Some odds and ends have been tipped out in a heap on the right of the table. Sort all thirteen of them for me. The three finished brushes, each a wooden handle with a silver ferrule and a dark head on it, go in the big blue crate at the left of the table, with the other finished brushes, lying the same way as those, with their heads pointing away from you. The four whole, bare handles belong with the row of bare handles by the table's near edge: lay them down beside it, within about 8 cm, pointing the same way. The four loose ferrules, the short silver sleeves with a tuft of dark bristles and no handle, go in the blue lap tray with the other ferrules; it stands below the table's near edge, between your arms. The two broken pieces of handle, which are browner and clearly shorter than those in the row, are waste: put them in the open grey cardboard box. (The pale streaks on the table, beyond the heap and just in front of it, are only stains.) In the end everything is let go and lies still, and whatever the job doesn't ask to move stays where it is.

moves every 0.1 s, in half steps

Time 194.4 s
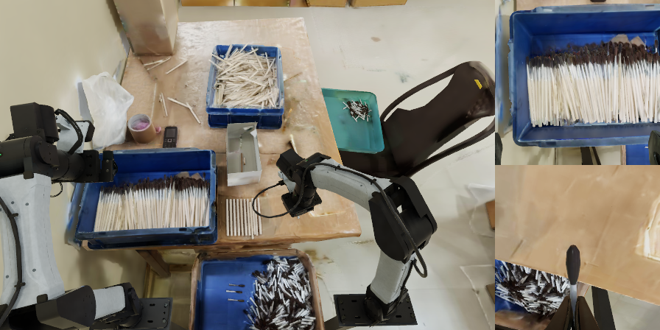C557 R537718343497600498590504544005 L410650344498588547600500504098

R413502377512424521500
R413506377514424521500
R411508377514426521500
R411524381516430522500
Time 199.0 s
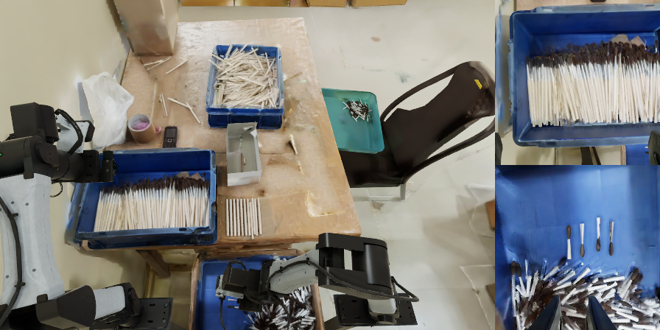C557 R497744290471596503508500600019 L410650344498588547600500504098

R538464500497498490500
R526480498499498492500
R520486498
R514490499
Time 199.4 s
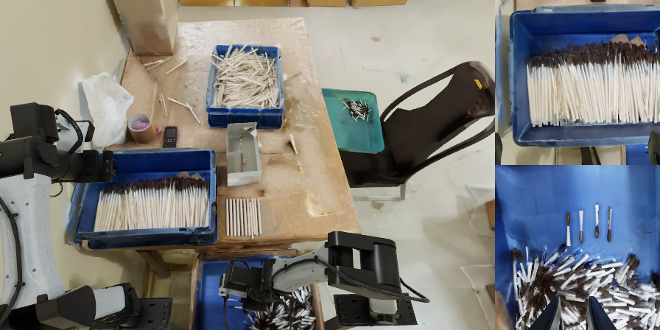C557 R501742290475597502508500600019 L410650344498588547600500504098

R508488501
R506488501
R504486500
R504488500
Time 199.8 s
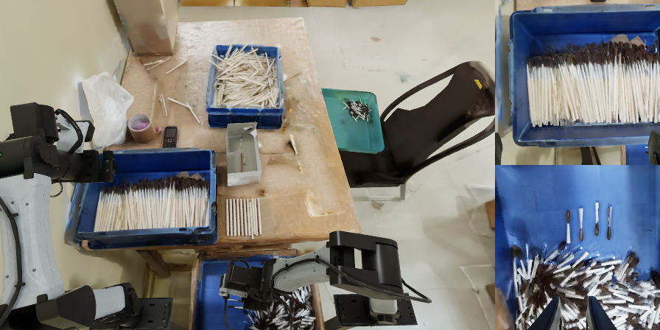C557 R501741290475597502507500600019 L410650344498588547600500504098

R504492500
R504498500
R504502498
hold
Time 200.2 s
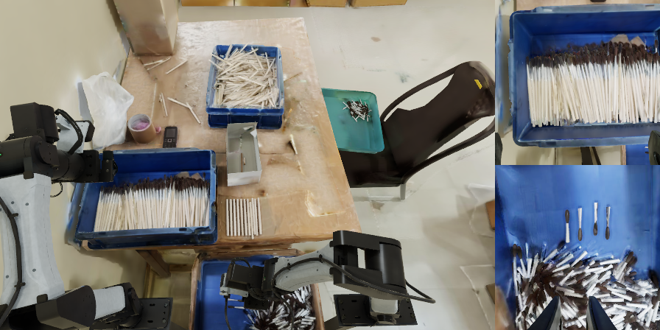C557 R501741290475597502507499600019 L410650344498588547600500504098

hold
hold
hold
hold
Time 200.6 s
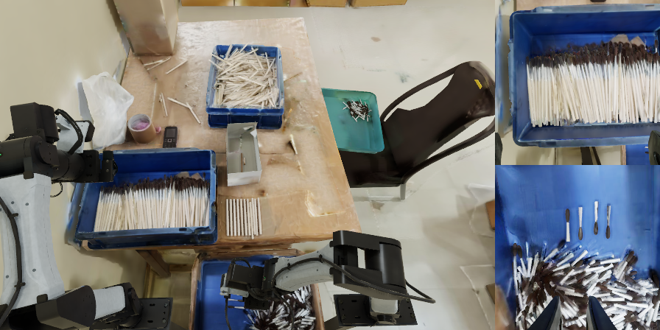C557 R502741290475597502507500600019 L410650344498588547600500504098

hold
hold
hold
hold
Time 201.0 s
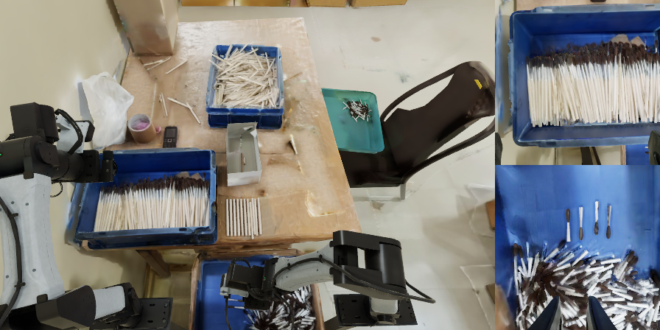C557 R502741290475597502507500600019 L410650344498588547600500504098

hold
hold
hold
hold
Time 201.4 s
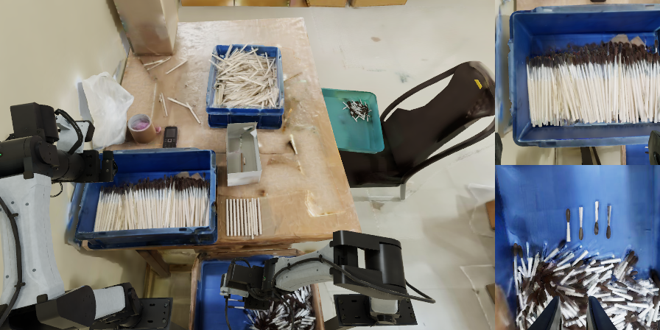C557 R502741290475597502507500600019 L410650344498588547600500504098

done
